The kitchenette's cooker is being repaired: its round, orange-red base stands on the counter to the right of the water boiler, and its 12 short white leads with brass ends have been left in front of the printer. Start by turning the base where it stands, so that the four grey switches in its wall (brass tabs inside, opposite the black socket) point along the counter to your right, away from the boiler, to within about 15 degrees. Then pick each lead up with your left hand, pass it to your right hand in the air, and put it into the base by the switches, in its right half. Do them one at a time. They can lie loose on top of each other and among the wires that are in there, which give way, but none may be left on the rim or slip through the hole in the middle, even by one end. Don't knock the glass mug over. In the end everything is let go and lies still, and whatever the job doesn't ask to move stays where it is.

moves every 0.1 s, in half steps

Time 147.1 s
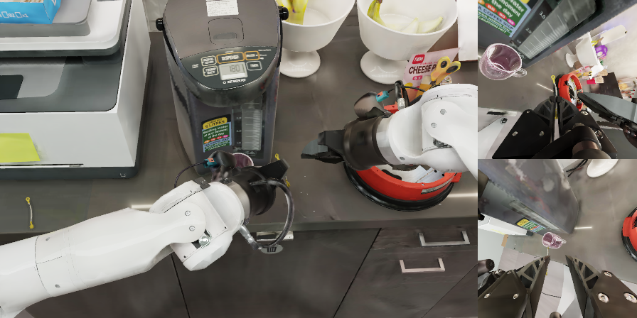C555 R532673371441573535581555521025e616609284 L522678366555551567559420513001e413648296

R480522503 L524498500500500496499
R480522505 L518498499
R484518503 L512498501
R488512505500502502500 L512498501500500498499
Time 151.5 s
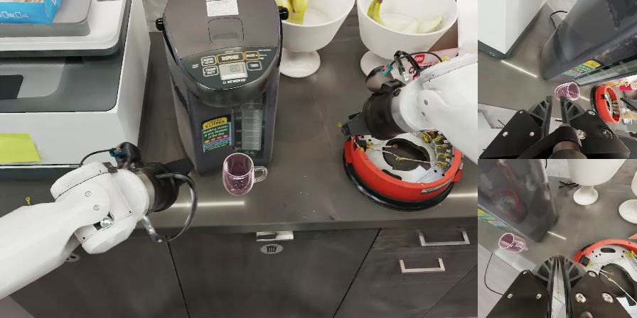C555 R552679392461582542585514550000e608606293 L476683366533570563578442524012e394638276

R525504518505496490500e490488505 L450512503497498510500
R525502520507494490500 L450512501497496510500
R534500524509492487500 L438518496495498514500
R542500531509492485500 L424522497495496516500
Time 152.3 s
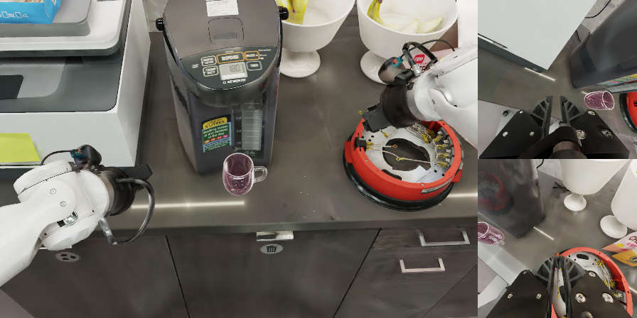C555 R562679400469582547580496559000e606605295 L455689365520577560585456528012e390636268

R527506518505496490500 L452514499497498510500
R527508518507496490500 L450514497495496510500
R533510522509492487500 L440520494495498512500
R542514525509492485500 L424522495495496516500
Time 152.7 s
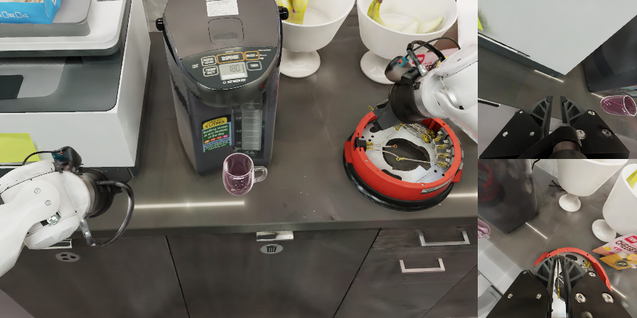C555 R569681404474582551576485563000e605605296 L442692365511580558589465531012e389635265

R527510516505494490500 L452516497495496510500
R527512514505494490500 L452516497495496510500
R533514518509492487500 L440520496495498512500
R539520521509492485500 L424524493495496516500
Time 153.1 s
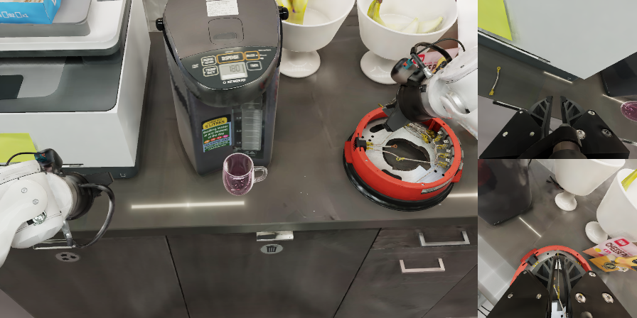C555 R575683408477581554571476567000e604605297 L431695364503583556591474534012e388635262

R525514512505496490500 L452516495497498510500
R525514512507496490500 L454518495495498510500
R531518516509492487500 L440522494495498512500
R539526517509492485500 L426526493495496516500
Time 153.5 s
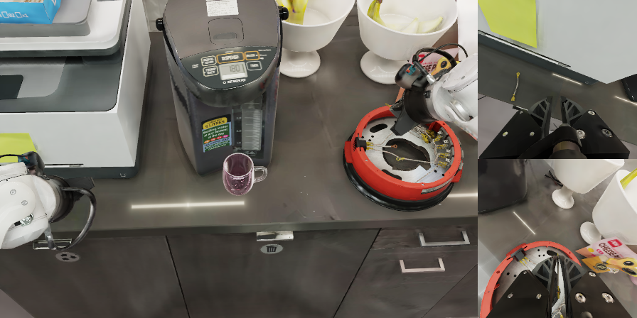C555 R580686411481580557565466568000e604607298 L420699364495584554592483536012e387635260

R525518512505496490500 L454518493495498510500
R525520512505494490500 L456518493496498506500
R533522516509492487500 L442522494495498508500
R539530513509494487500e506522504 L434524493495498510500
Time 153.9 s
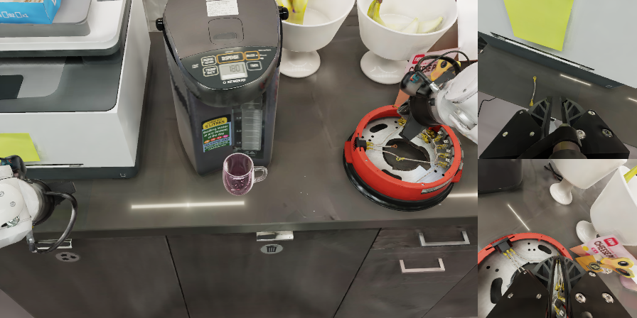C555 R585690413484578561558458570000e603609299 L409702363489585552592490537012e387635258

R529522510507494490500e506520502 L452520493497498508500
R523518512505496492500 L466522494498498506500
R521514514505496492500 L476528494496498506500
R519516511505496492500 L480528497496498506500
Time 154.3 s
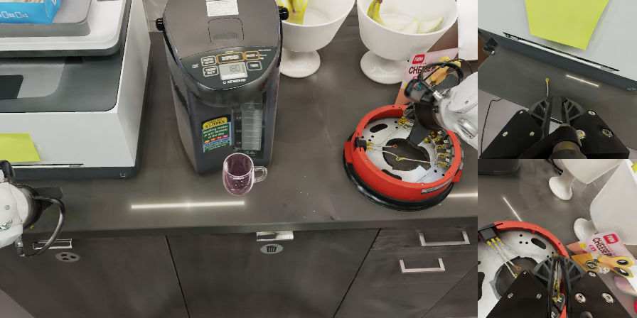C555 R589693415485577563553453570000e604612300 L402706363484585551592495539012e387635258

R520514507505498492500 L486522497498500506500
R516512505504498494500 L488518497
R514510505502498496500 L490516497498500502500
R516510505502498496500 L490516495
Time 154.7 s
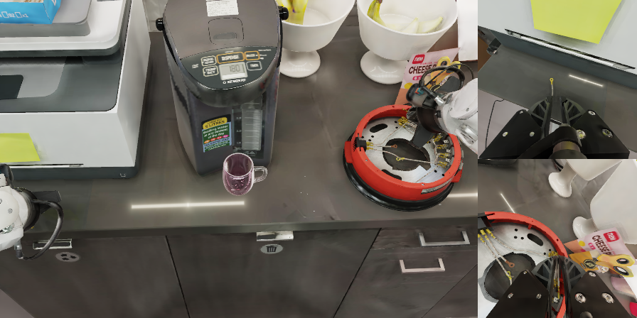C555 R592695416487575564551449570000e604613300 L399708362481585550592497539012e387636258

R516508505502498494500 L492516497498500504500
R514508505502498494500 L490516497
R510506505 L494512498
R506504504 L498508496
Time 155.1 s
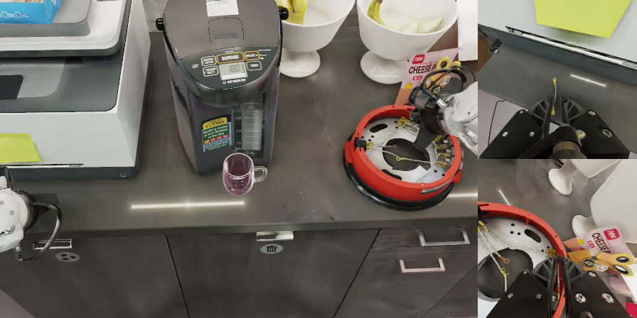C555 R594696417487575565549448570000e604614300 L398710362480585549592499539012e387636259

R504502502 L500504498
L500504498
L500504498
L500504498
hold
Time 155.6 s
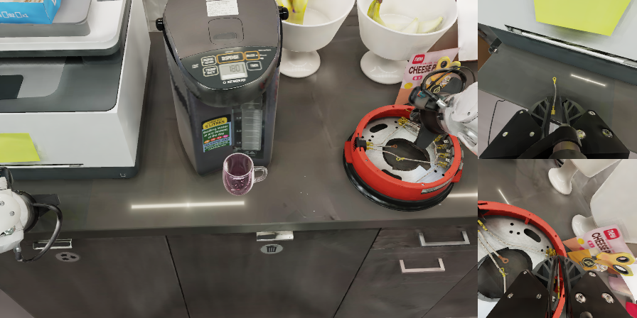C555 R594697417488575565548447570000e604614301 L398711362480585549592499539012e387636259

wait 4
R500510502 L498510502500502502500
R502522504 L496520502500504502500
R502528504 L498524502498504500500
R502526506 L498520502498504500500
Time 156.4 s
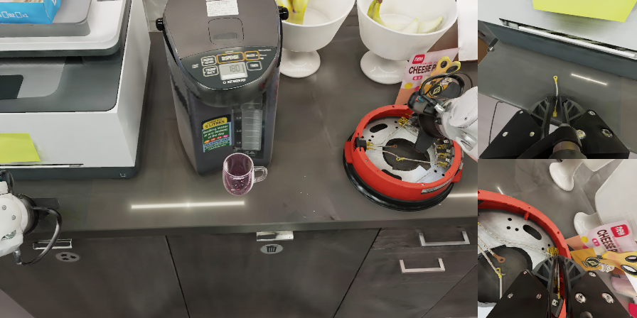C555 R595701418488575565548447570000e603616302 L397714362481585549593500537012e387637259

R502518506 L500514502
R500512504 L502510500
R500506504 L502508500
R498504502 L502506502
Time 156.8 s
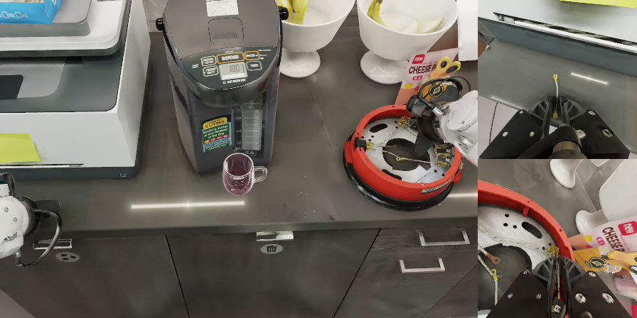C555 R595704418488575565548447570000e602618303 L397716363481585549593500536012e387637260

R498500502500500500514 L502504502500500500488
R498498502500500500510 L504504500500500500488
R498498502500500500507 L502502498
L502502498
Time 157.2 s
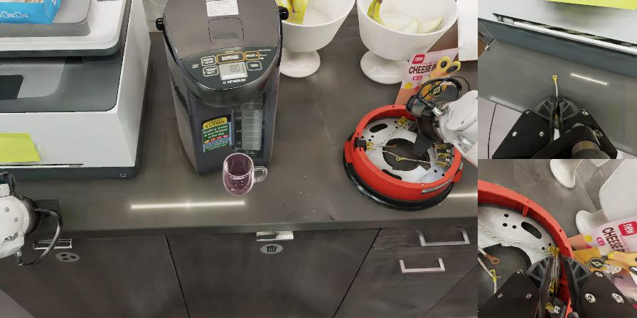C555 R595704419488575565548447570011e602618303 L397716363481585550593500536002e387637260

L502502498
L502502498
R494484496 L502484498
R491470489 L502468498
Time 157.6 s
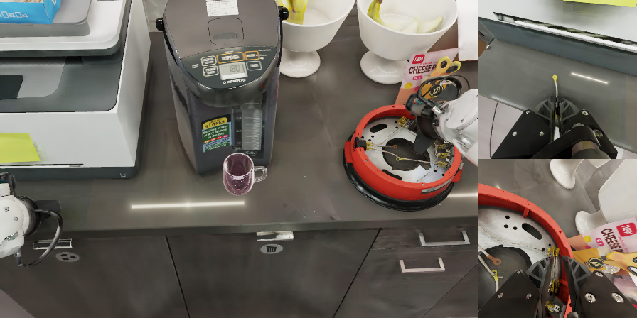C555 R594702418489575565548447570011e602616303 L397715362481585549593501536002e387637260

R485452481500500504500 L526446504505502492499
R482446475498502506500 L552438508507502484499
R476456476493506510500 L566446509507502484499
R470470476491508515500 L568458509507502486499
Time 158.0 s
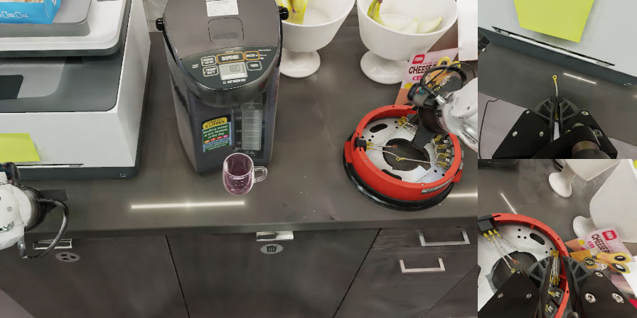C555 R591693414487577563553452570011e605611298 L407706363489585551593491535002e387635258

R470478476491510517500e515496483 L572466507507502488499
R466476474491510515500 L574468509507504486499
R456476469489508517500 L578470509507504484499
R452476469489508517500 L574470509507504484499
